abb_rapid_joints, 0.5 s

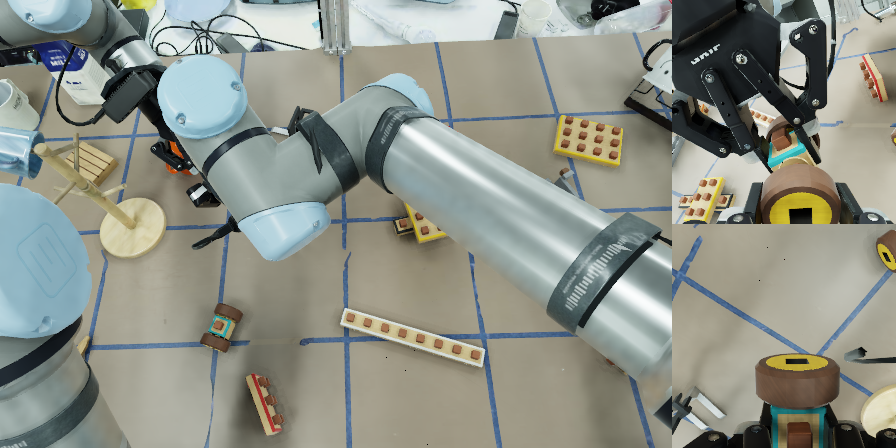R joints 126 -65 83 -125 -91 -179, 513 157 212, 22 15 -96, -57 82 0, 32. L joints -82 -129 -62 -134 60 -166, 552 186 223, -63 -60 -50, -38 79 -47, 52. Camera 177 -20 802, 42 4 -91, -2 -100 -5
T_ROB_R: MoveAbsJ [125.8,-64.8,83.0,-125.1,-91.1,-179.5], vmax, fine, tool0;
T_ROB_R: g_MoveTo 31.6;
T_ROB_L: MoveAbsJ [-81.5,-128.8,-62.0,-134.0,60.5,-166.2], vmax, fine, tool0;
T_ROB_L: g_MoveTo 51.7;

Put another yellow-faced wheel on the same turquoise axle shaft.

T_ROB_R: g_MoveTo 0.7;
T_ROB_L: MoveAbsJ [-81.6,-127.6,-64.1,-132.8,59.8,-164.3], vmax, fine, tool0;
T_ROB_L: g_MoveTo 11.7;
